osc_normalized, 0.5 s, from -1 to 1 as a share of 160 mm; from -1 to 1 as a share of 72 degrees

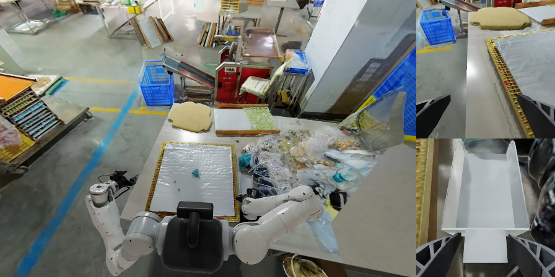R 332 -295 42, 58 -6 -81, -11 -99 0, 55. L 356 462 220, 79 -19 -58, -23 -97 0, 80. Camera -109 -45 1216, 63 3 -78, 7 -100 2

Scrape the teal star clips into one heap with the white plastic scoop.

[-0.002, 0.003, 0.194, 0.000, 0.000, 0.000, -0.39, 0.000, 0.000, 0.000, 0.000, 0.000, 0.000, -1.00]
